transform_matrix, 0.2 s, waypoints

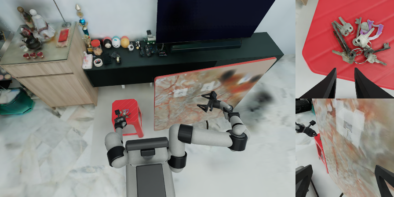R 354 -415 506, 53 76 -38, 82 -58 0, 89. L 453 235 80, 61 10 -78, 22 -97 5, 25. Camera -158 6 1463, 51 -4 -86, -8 -100 -1
right matrix: 0.216 0.817 0.534 0.354 0.307 -0.576 0.757 -0.415 0.927 0.000 -0.376 0.506; gripper: 0.089
left matrix: 0.759 0.221 0.612 0.453 0.205 -0.974 0.098 0.235 0.618 0.051 -0.785 0.080; gripper: 0.025

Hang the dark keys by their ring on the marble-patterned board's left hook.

right matrix: 0.217 0.817 0.534 0.354 0.307 -0.576 0.758 -0.415 0.927 -0.001 -0.376 0.506
left matrix: 0.776 0.215 0.593 0.453 0.206 -0.975 0.083 0.230 0.596 0.057 -0.801 0.065; gripper: 0.024
